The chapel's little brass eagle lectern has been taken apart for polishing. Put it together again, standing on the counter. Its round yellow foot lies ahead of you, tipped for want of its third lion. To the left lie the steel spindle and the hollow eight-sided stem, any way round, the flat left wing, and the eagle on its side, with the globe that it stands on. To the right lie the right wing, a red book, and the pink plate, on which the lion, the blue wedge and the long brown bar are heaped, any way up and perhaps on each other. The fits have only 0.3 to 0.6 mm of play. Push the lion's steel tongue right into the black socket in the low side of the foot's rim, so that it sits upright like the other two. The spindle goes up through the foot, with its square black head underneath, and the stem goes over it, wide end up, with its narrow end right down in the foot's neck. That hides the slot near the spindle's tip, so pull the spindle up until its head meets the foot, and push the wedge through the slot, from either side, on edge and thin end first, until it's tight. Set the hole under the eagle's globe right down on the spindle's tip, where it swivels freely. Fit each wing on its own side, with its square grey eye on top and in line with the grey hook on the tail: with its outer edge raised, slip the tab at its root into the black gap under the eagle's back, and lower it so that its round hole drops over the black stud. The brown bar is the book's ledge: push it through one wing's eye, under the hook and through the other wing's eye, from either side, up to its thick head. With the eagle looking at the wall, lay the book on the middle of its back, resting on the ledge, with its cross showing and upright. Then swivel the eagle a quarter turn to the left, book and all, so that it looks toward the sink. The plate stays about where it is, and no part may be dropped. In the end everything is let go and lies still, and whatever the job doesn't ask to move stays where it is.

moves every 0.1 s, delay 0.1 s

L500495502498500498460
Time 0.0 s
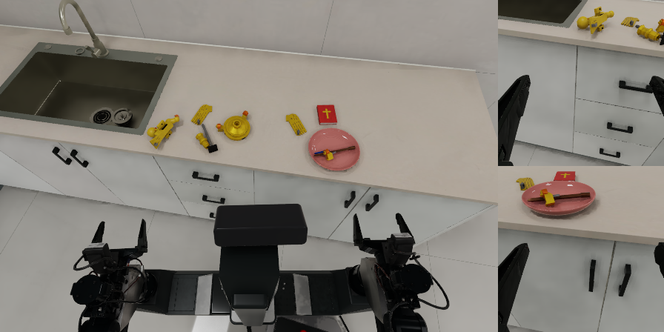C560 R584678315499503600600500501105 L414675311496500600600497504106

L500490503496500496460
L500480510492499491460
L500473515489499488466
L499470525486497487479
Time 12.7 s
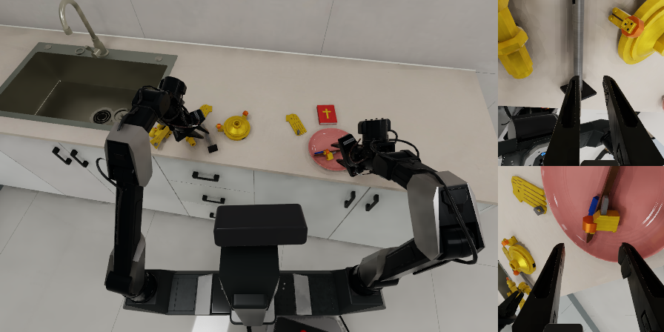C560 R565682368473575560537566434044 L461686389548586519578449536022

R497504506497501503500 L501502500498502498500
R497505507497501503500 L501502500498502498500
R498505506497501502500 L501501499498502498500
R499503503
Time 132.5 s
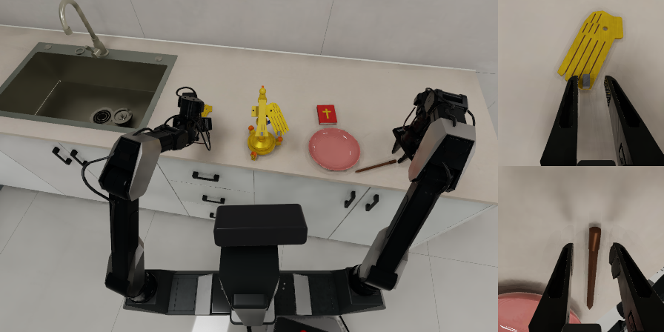C560 R618692367500600504527504404029 L453690410498561579600500502024

R500506499 L499508503
R500504498 L498507503
R500505499 L498507503
R500507499 L497508504
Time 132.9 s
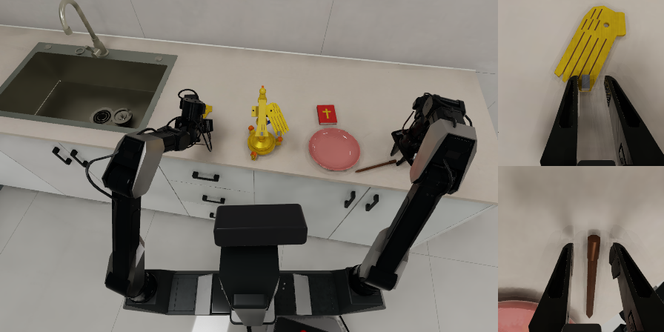C560 R618695367500600506527506404029 L453692411498561579600500502024

R500505499 L498506503
R500503500 L497505502
R500503500 L498504502
R500502500 L498502502
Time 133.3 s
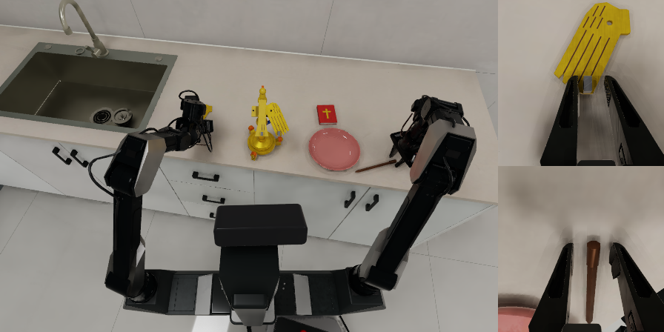C560 R618697367500600506527506404029 L453694412498561579600501502024

L498502501
R500500499500500500471 L498501500499500499475
R500500499500500500471 L498500500499500499475
R500500500500500500484 L498500500499500500488
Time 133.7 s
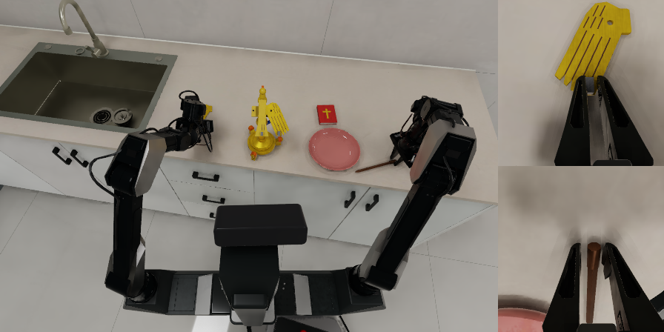C560 R618697367500600506527506404010 L453695412498561579600500502007

R500500500500500500491 L498501500499500500494
R500500500500500500491 L499501500500500500494
R500500500500500500491 L499501500500500500494
hold
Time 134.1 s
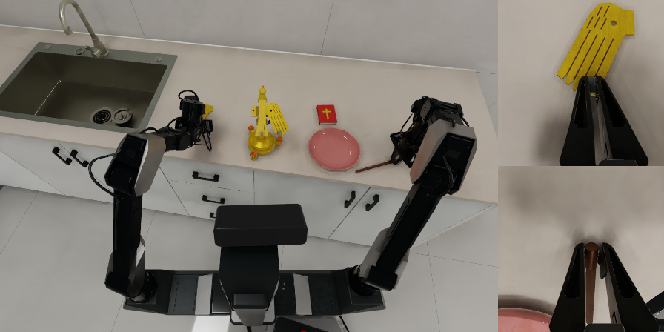C560 R618697367500600506527506404010 L452695412498561579600500502007

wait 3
R500496500 L500496500
R500492500 L500491500
R498483500502501500491 L502482497501500501494
R497477501504501500491 L504473495502500501494
R491476501508502500491 L511467487506499503494
R486478502511503499491 L518465481509499504494
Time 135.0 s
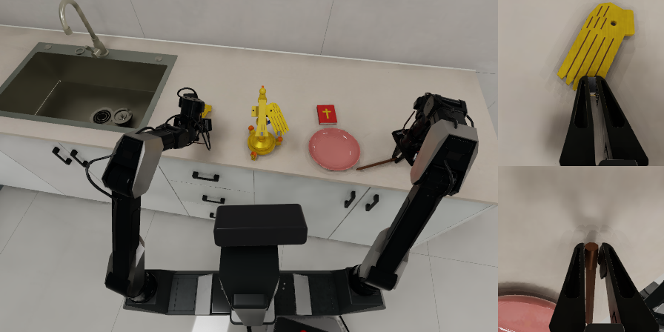C560 R616691367499600510525510404010 L452688410495560579600503504007

R485482500510502499491 L522472479508501504494
R482484499510501500491 L521477477508501504494
R481485499512502500491 L520477476509500506494
R479485498513503500491 L523476472509501506494
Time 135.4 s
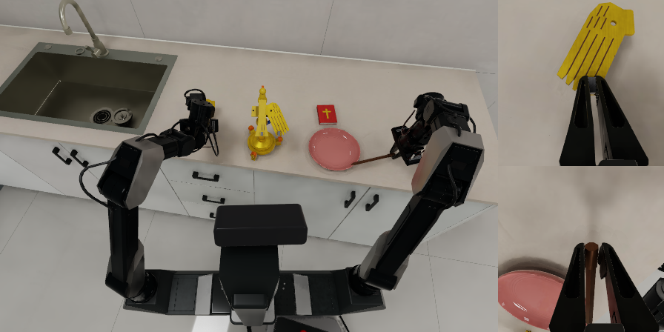C560 R611686367500597523521523405010 L459679402489551585599512506007

R485488498509501500491 L519482481506501503494
R485489498509501500491 L517481481507501503494
R484488500511503500491 L516480478508499505494
R479486498512502500491 L523477472509500505494
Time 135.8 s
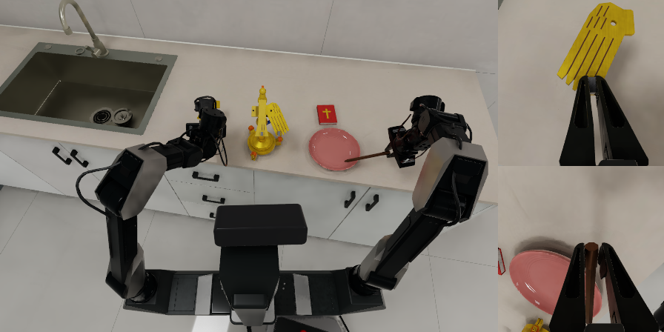C560 R605682366500593536516535408010 L464673394484543589598519508007

R485488499509501499491 L519482481507502503494
R485488499509501499491 L517482481507501503494
R483488500511502500491 L516480478508499505494
R480486498513502500491 L524476472509501505494
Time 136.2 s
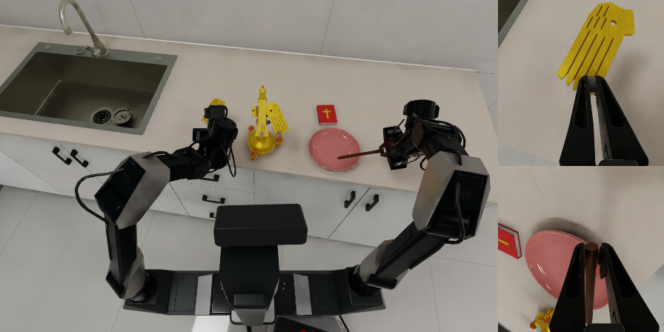C560 R599678366500588548513547413010 L471666387480532593596526511007

R487488498509502499491 L518482480506501502494
R486489498509502499491 L516483481506501503494
R484488500511502499491 L516480478508499505494
R479487498512502500491 L523476472509500505494
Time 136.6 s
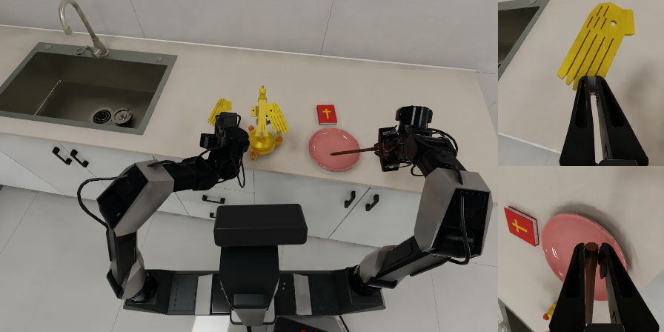C560 R593675366502581559510558419010 L477659379478522595594532515007

R486488498509501500491 L518484480506501503494
R484488498510501499491 L517484481506501502494
R481485499513504499491 L518481478508500504494
R478486498513502500491 L521483477508501504494
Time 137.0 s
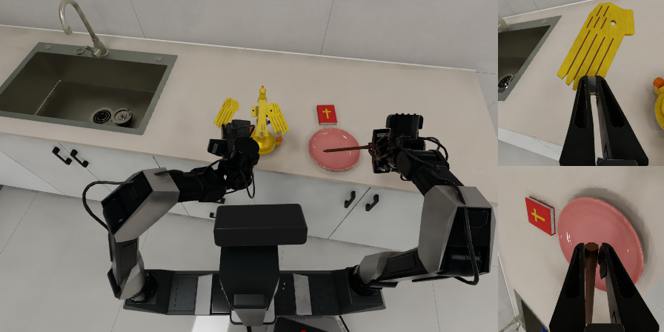C560 R587671365505572569506569428010 L483651371476511596591537518007

R475483498515502500491 L521493484505501502494
R473481498518504500491 L519500490503500501494
R467479497520503500491 L515503496
R466479496519502501491 L512502498
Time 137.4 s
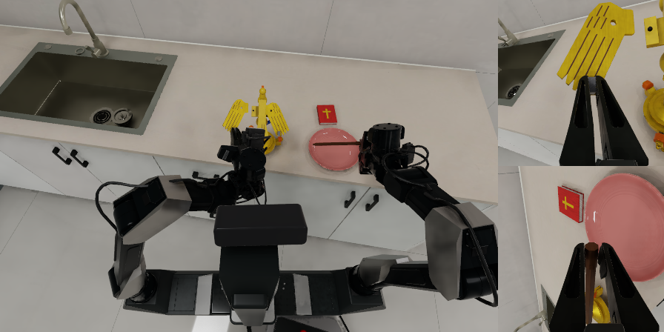C560 R578664365510554583502584445010 L490651368476506597590540520007

R467480496518502501491 L506500500
R471482497516502500491 L503498499
R477487497512501500491 L501498498
R481490498510501501491 L501498498
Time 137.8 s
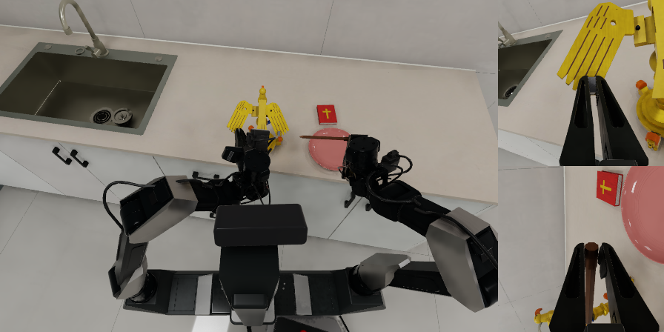C560 R568657363513535593499593464010 L491651368476506597590540520007

R484492499509501501491 L501498498
R486494499507501500491 L501498498
R488496499505501500491 L501498499
R490495500505501500491
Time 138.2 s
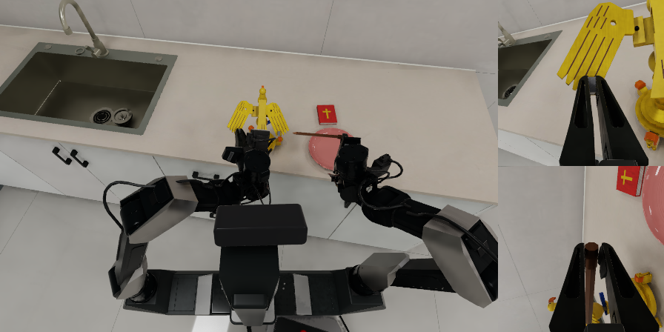C560 R564654363515526595497597474010 L492651368476506597590539520007

R493496500504500500491
R493497500503500500491
R493496499504501500491
R492496500504501500491
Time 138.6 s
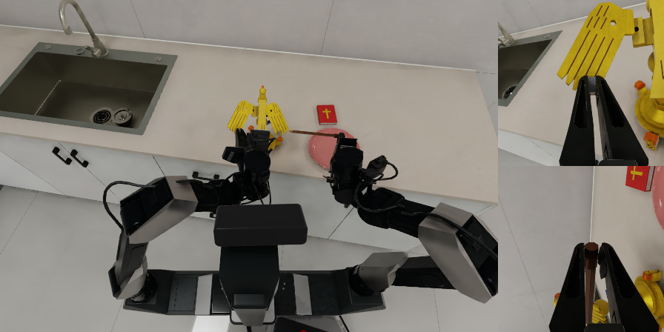C560 R561652362516521596496598480010 L492651368476506597590539520007

R494498500
R497499500
hold
hold
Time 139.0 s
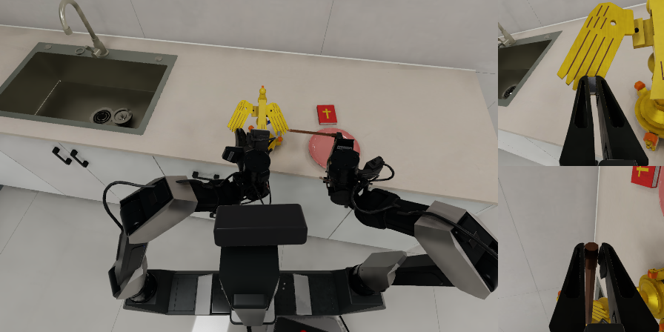C560 R560652362516519597496598481010 L492651368476506597590539520007

hold
L502501500501500501494
L504502500502499502494
L506505500
L508510501501499502494
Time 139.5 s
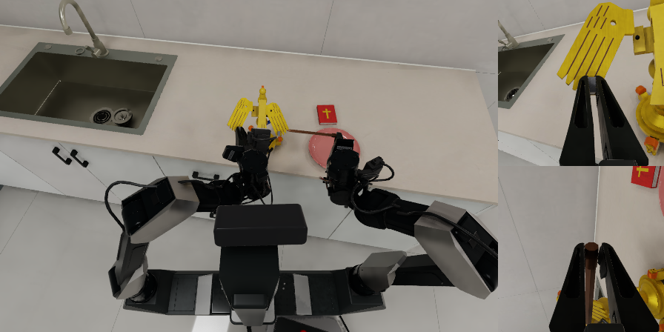C560 R560652362516519597496598481010 L493650368475503597589539522007

L507509501501499503494
L505506500
L504505500
L504504501501500500494
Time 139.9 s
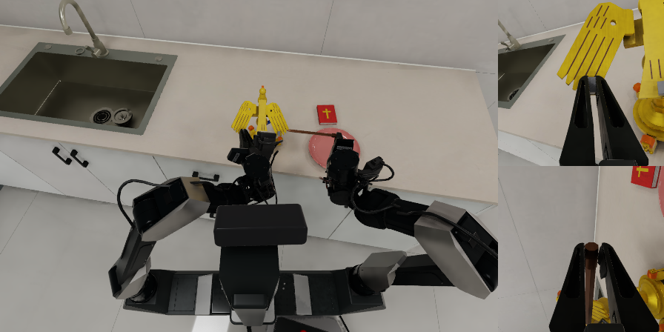C560 R560652362517519597496598481010 L495652368474502597588542523007

L503503501
L502504501
L501503500
hold
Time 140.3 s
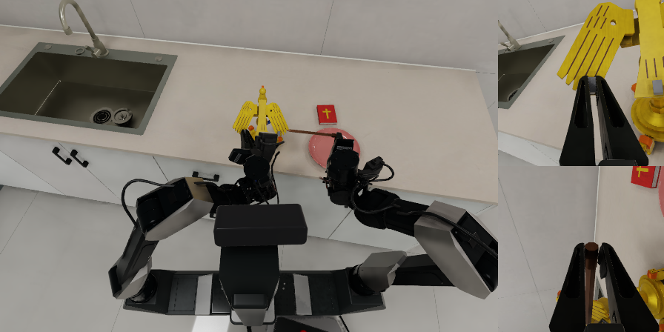C560 R560652362517519597496598481010 L495652368474501597588541523007

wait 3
L500502502
L501504503
L501504503
L502503502
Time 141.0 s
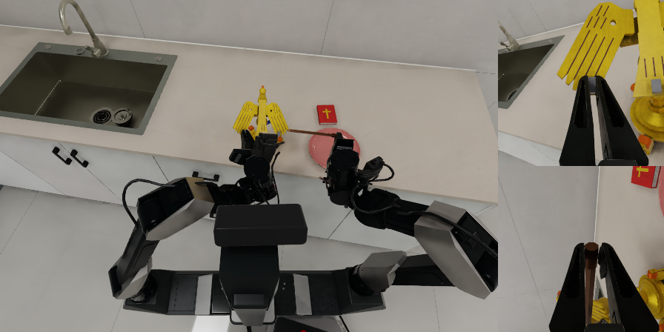C560 R560652362517519597496598481011 L496653368474501597588542523007

L503502502
L504502502
L503502502
L503501501
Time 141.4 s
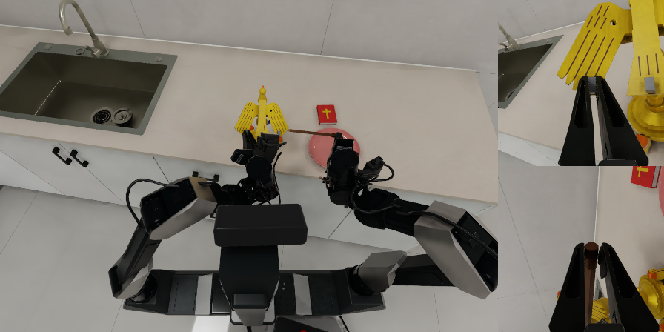C560 R560652362517519597496598481011 L497654369474501597588542523007

L501501501500501499494
L500502502499502498494
L498502502499504495494
L498501502499506493494
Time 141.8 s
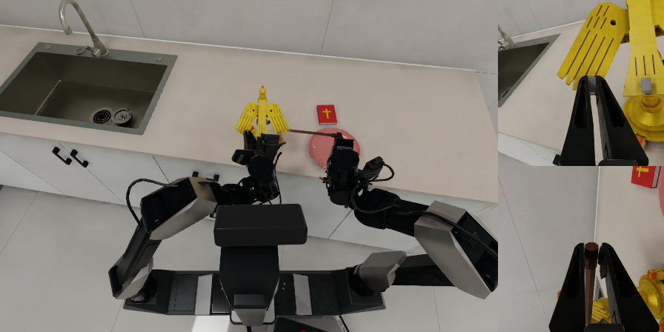C560 R560652362517519597496598481011 L498655369477502597590537520007

L496502503499506491494
L496502503499507490494
L496502503499507490494
L496502503498507490494
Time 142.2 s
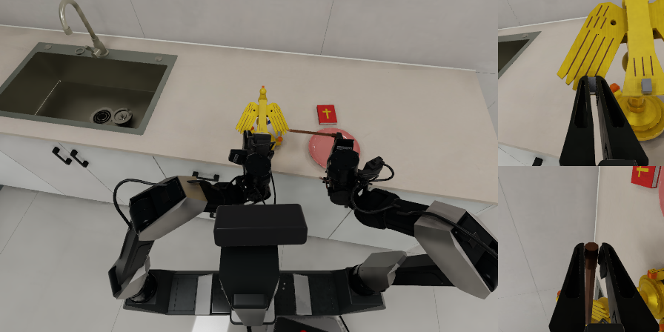C560 R560652362517519597496598481011 L497656370487505599596524511007

L497502503498507490494
L497502503499507491494
L497503503499506491494
L498504502499506490494
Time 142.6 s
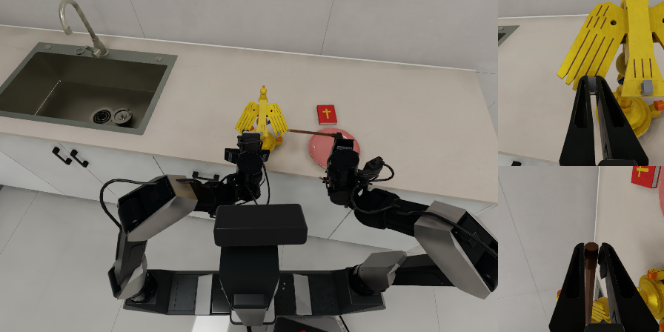C560 R560652362517519597496598481011 L496657371497508600599510503007

L499503502499505493494
L501501502499504494494
L499501501500502497494
hold
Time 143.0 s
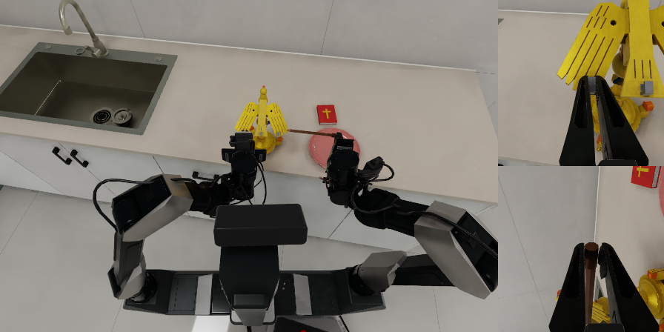C560 R560652362517519597496598481011 L496657371502508600600503498007

hold
hold
hold
L501500501500500500514
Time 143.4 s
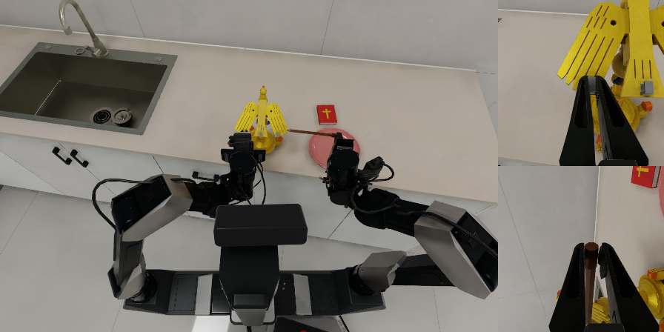C560 R560652362517519597496598481011 L495657371503508600600502497007

L501501501499500500511
L500501500499500501508
hold
hold
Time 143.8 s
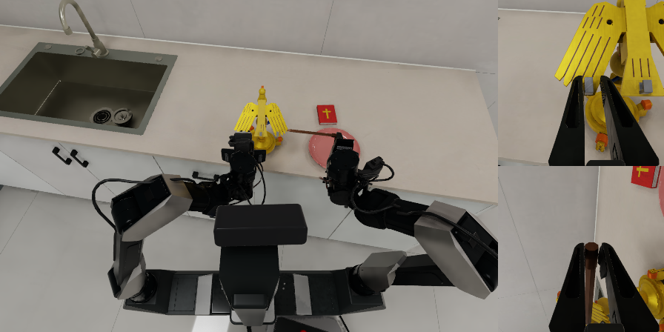C560 R560652362517519597496598481011 L496658371503509600600502497017

hold
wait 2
L500498497
L500497494
L500493487
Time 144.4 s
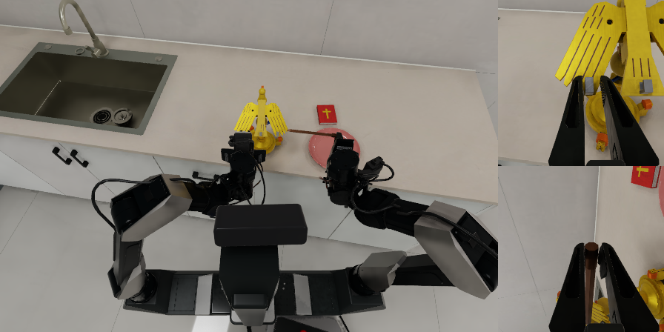C560 R560652362517519597496598481010 L496657371503509600600503497017

L501490481
L503487477
L505487475
L505489477500503499500
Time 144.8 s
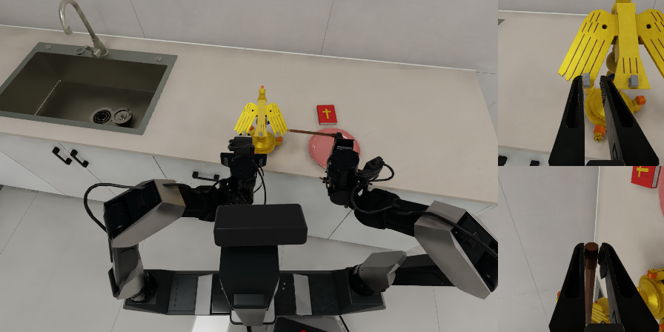C560 R560652362517519597496598481010 L496653363502509600600503497017

L504491480501505499500
L498498489501510498531
L494507496501514499531
L487514502501516499518
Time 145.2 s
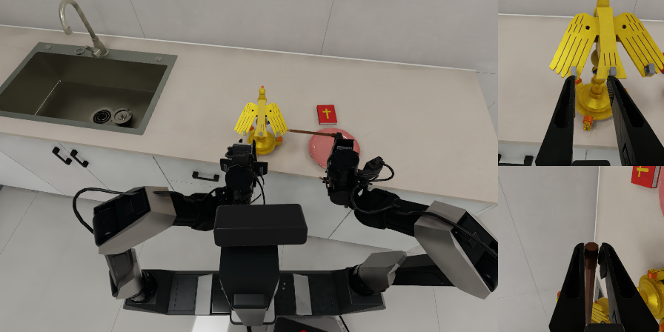C560 R560652362517519597496598481010 L498651358516507598599500483045

L484516506501517499500
L482517508501517499500
L482517509501517499500
L482517508501517499500
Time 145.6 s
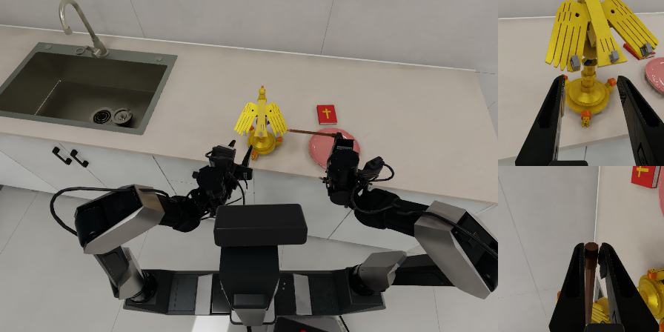C560 R560652362517519597496598481010 L494657359543504590590498457047

L481518508501517500500
L481517509501517500500
L481517510500516499500
L483517511500516499500
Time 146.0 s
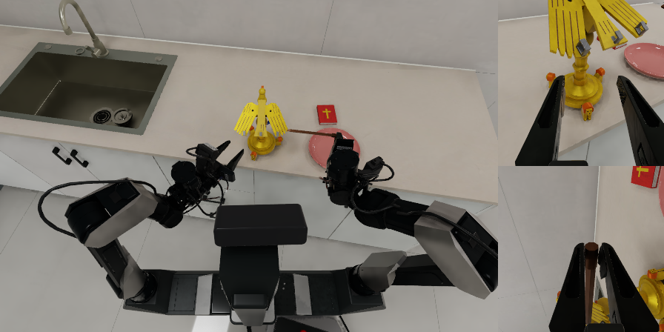C560 R560652362517519597496598481010 L488661361566501575575498434047

L486518512500516499500
L492514515500516499500
L498511518500516499500
L504505521501517498500
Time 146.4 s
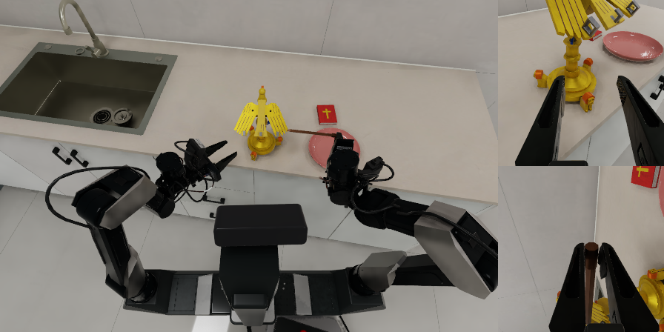C560 R560652362517519597496598481010 L486666364583500555555497417047

L507502523501517498500
L508502524501517498500
L509501523501518498500
L509502523501518499500
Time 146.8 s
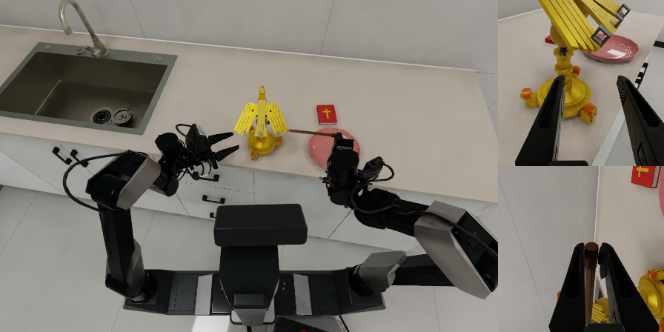C560 R560652362517519597496598481010 L490666371595496531531498405047

L509502523501518499500
L510500523501518498500
L510501523501518498500
L510502522501517498500
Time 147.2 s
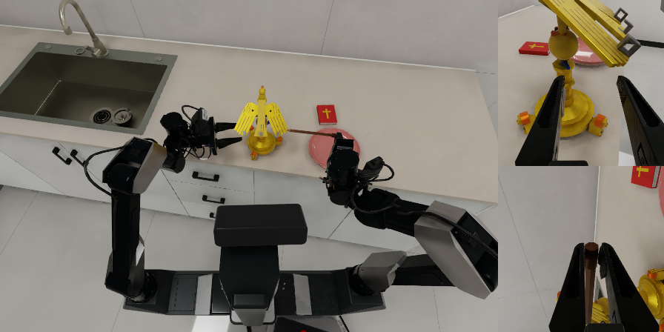C560 R560652362517519597496598481010 L493666379600494504504499400047

L509502520501515498500
L507503515501510499500
L507501511502506499500
L507498508501505499500
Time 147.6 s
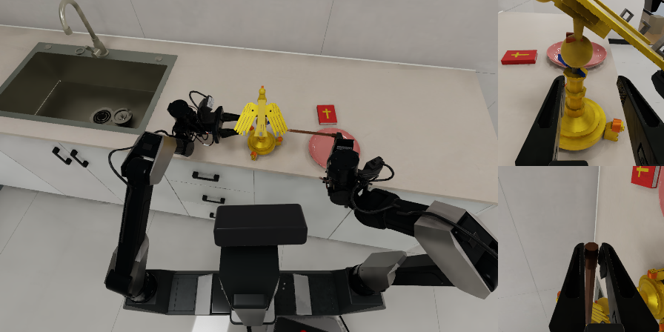C560 R560652362517519597496598481010 L496666385599492489488499401047

L507498506501505499500
L506499505501504500500
L506502503500503500500
L507499502
